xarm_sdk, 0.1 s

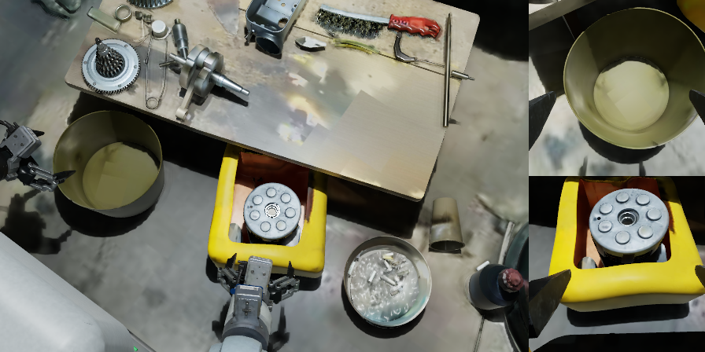R 307 -168 229, 62 29 -73, 45 -89 3, 101. L 243 267 266, 61 -15 -78, -23 -97 0, 101. Camera 155 -278 1476, 22 16 -96, 58 -82 0
right.set_servo_cartesian([306.8, -168.0, 228.9, 177.6, -43.1, 28.3])
right.set_gripper_position(850)
left.set_servo_cartesian([243.1, 267.4, 266.2, -180.0, -39.0, -13.4])
left.set_gripper_position(850)

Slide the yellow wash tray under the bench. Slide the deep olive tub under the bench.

right.set_servo_cartesian([296.1, -164.1, 210.3, 178.2, -40.0, 29.3])
left.set_servo_cartesian([225.0, 264.2, 242.3, -180.4, -38.1, -12.6])
